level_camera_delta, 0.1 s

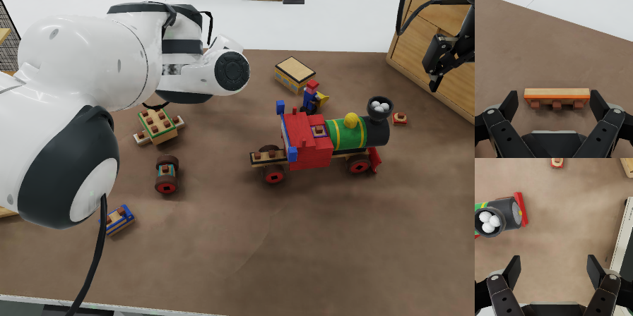R 367 452 494, 1 100 0, 100 -1 -4, 80. L -128 643 771, -30 64 71, 92 1 38, 88. Camera 703, -3 79 61, 100 4 0

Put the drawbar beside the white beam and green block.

R500500500500500500499 L505503502501502500500
